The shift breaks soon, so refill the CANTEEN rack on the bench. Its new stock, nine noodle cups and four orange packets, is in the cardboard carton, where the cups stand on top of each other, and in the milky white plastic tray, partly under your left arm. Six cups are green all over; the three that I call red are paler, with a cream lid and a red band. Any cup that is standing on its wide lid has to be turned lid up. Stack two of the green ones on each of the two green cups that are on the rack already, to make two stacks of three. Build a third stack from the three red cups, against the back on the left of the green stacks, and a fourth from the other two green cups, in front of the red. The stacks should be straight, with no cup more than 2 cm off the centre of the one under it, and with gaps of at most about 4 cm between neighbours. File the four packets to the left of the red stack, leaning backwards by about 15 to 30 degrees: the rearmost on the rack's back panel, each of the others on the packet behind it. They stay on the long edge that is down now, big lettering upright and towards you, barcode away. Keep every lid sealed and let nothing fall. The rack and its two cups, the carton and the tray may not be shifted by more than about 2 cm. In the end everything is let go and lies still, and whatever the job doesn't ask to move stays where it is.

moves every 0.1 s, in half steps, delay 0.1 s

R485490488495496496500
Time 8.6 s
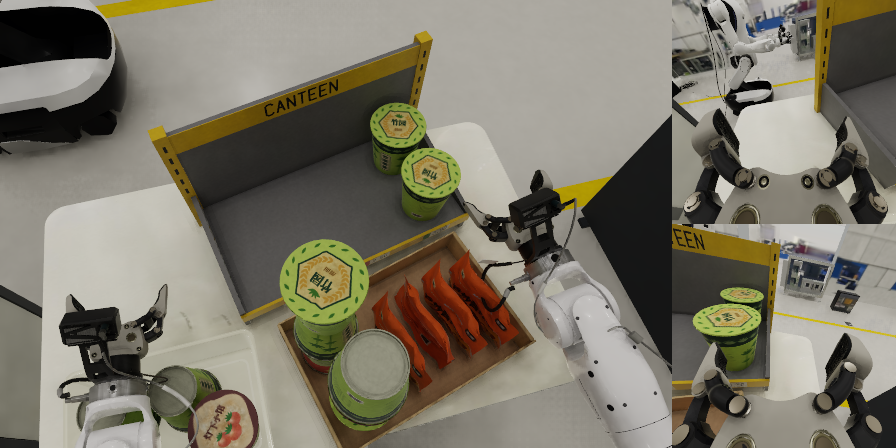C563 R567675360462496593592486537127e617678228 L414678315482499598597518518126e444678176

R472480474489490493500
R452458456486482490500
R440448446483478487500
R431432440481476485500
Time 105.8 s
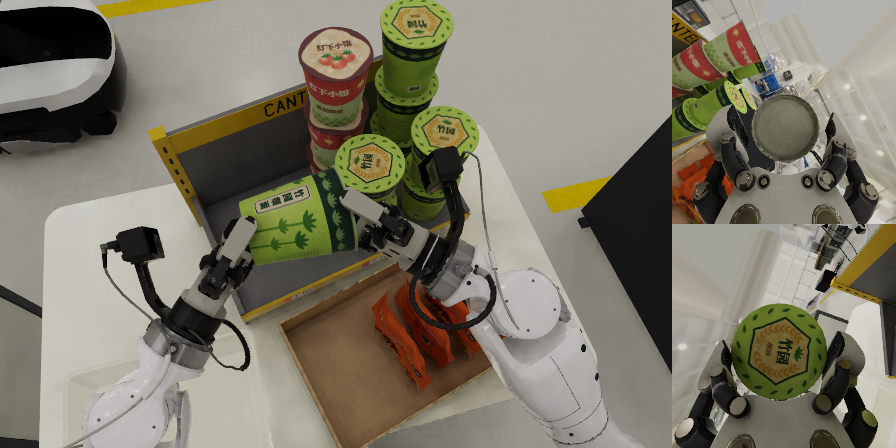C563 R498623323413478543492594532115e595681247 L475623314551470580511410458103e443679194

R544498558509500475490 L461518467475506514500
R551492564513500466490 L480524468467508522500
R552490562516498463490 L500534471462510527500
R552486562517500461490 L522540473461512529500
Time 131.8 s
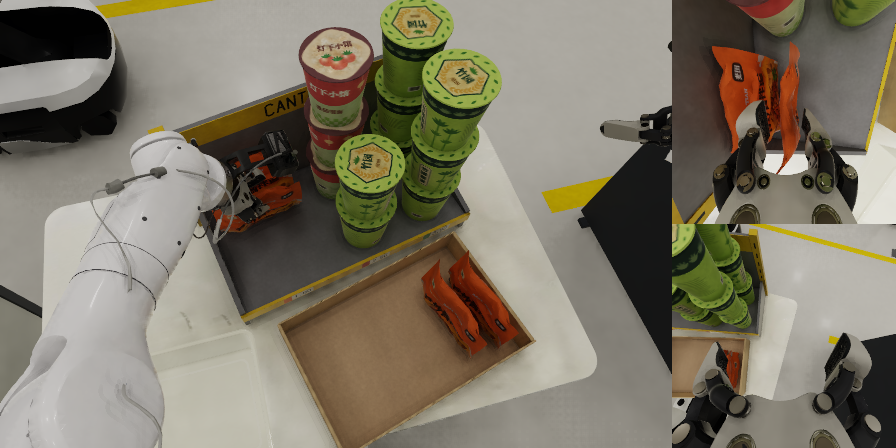C563 R596624358459558570586499551125e655611246 L465685357530587539541525413043e446605257

L489492524526502503500
L488494520529502508500
L489494518530500512500
L497496512529502514500
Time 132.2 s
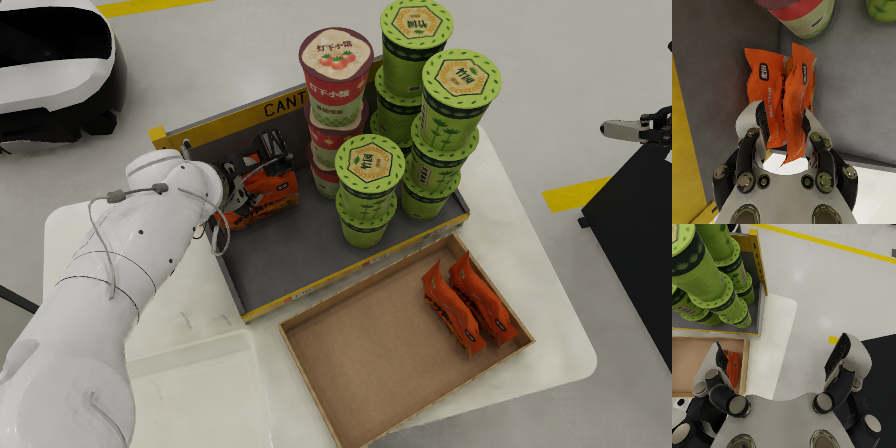C563 R596624358459558570586499551125e655611246 L462683363525577558540546421043e442601255

L495496511529502516500
L496500507527502516500
L496502507527502514500e483504493
L499504504524502513500e485510494
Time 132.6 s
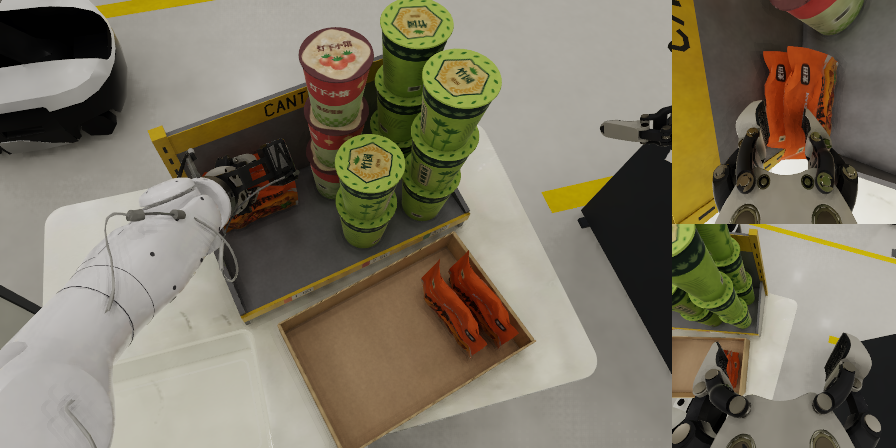C563 R596624358459558570586499551125e655611246 L460681367517565574532568434043e439599253

L501506502518500509500
L504504499509502505500
L502502499
L510476478498498499500
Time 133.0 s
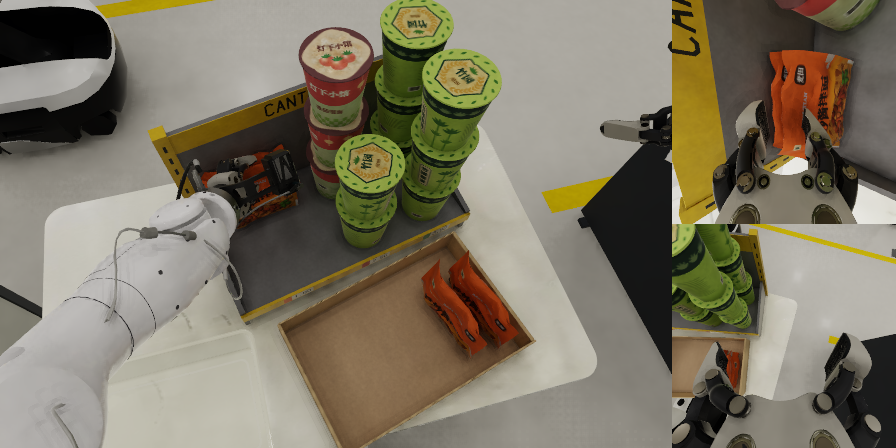C563 R596624358459558570586499551125e655611246 L460681367515559579529574439044e437598252

L523452454497496497500
L537440442487484488500
L544444435479472480500
L558454433475470477500
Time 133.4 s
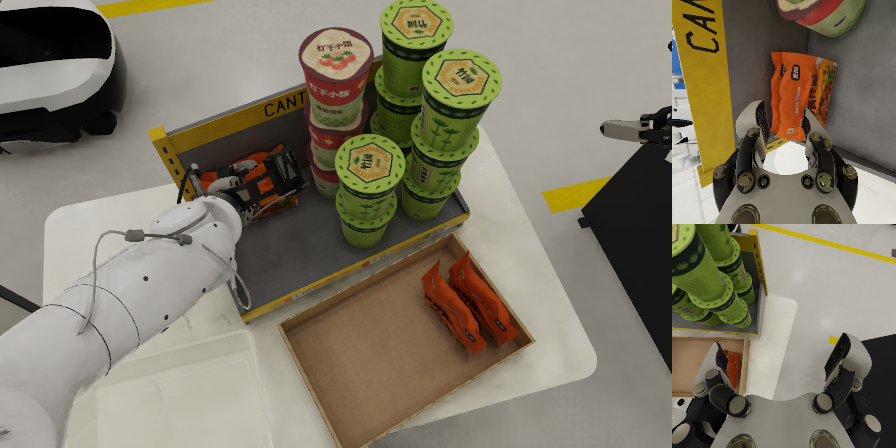C563 R596624358459558570586499551125e655611246 L465672356509566575543565437044e434589247

L562466434475470477500
L566478433476470475500e487490486
L568486433478470475500e486502492
L572500433476470473500
